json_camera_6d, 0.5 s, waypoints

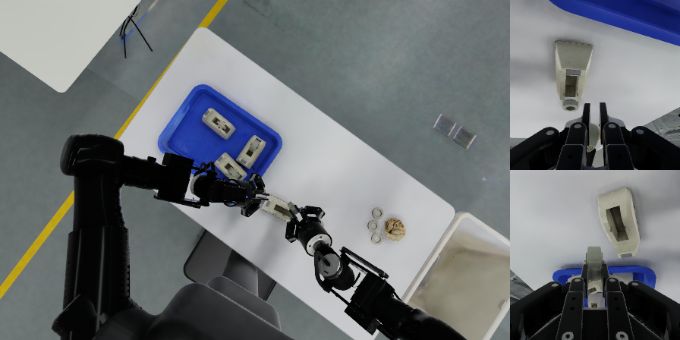R 125 127 854, -24 -39 89, -74 66 10, 18. L 30 83 872, 57 13 81, 26 -97 -3, 12. Camera 1003, 0 -3 -100
{"right": {"position": [0.125, 0.127, 0.854], "rotation": [0.628, 0.637, 0.448, -0.742, 0.664, 0.095], "gripper": 0.018}, "left": {"position": [0.030, 0.083, 0.872], "rotation": [-0.776, -0.225, 0.589, 0.260, -0.965, -0.026], "gripper": 0.012}}

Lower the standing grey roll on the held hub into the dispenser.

{"right": {"position": [0.113, 0.141, 0.864], "rotation": [0.764, 0.484, 0.427, -0.583, 0.801, 0.135], "gripper": 0.000}, "left": {"position": [0.012, 0.090, 0.890], "rotation": [-0.837, -0.402, 0.373, 0.444, -0.895, 0.032], "gripper": 0.011}}
